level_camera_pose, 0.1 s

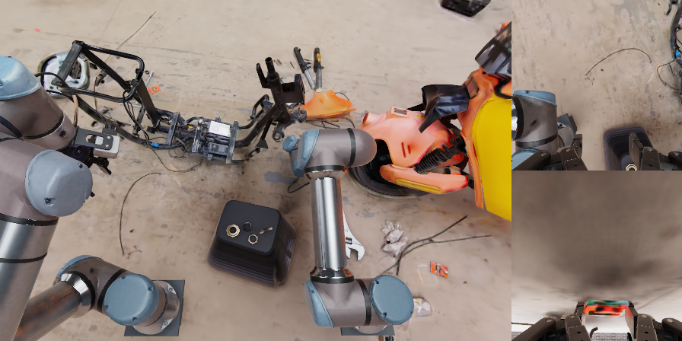R 429 1187 737, 85 52 -7, 8 1 100, 50. L -360 590 319, 0 100 0, 40 0 92, 57. Camera 1201, 2 86 51, 100 -2 0
R607797434585552493508501600050 L410647330500600500540500592057

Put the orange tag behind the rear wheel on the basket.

R601793434585552493508500600010 L410647330500600500540500592058
